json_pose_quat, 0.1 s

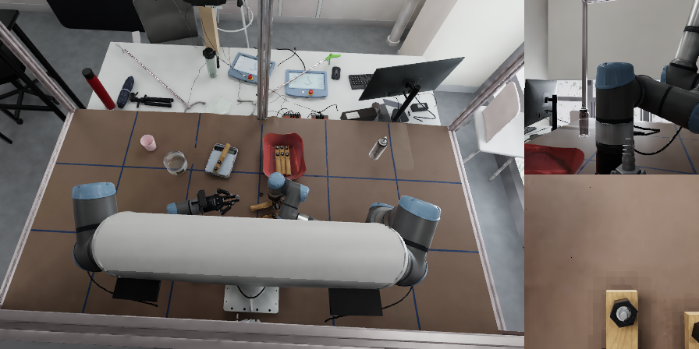R 412 -92 25, 0 -1 -100, -95 -30 0, 26. L 355 99 222, 25 -97 0, -97 -25 0, 21. Camera -155 -25 1609, 42 0 -91, 4 -100 2
{"right": {"position": [0.412, -0.092, 0.025], "rotation": [0.003, 0.805, -0.593, 0.002], "gripper": 0.026}, "left": {"position": [0.355, 0.099, 0.222], "rotation": [0.432, 0.560, -0.432, 0.559], "gripper": 0.021}}

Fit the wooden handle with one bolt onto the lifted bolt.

{"right": {"position": [0.414, -0.091, 0.096], "rotation": [0.003, 0.798, -0.603, 0.002], "gripper": 0.000}, "left": {"rotation": [0.431, 0.560, -0.433, 0.560], "gripper": 0.000}}
